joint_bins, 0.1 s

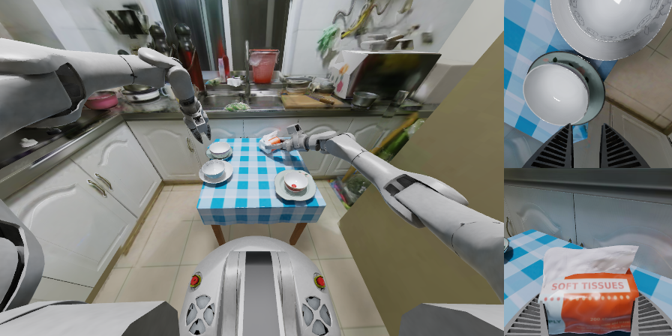R joints -5 -38 -43 -73 43 -29 23, 783 -106 61, 68 56 -47, 63 -77 0, 108. L joints -55 41 111 -62 10 -34 -61, 707 280 135, 35 2 -93, -51 84 -18, 35. Base. Head 0 42. Camera 41 25 535, 74 0 -67, 0 -100 1

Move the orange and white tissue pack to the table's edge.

128 128 128 128 128 128 128 219 128 128 128 128 128 128 128 77 128 128 128 128 128
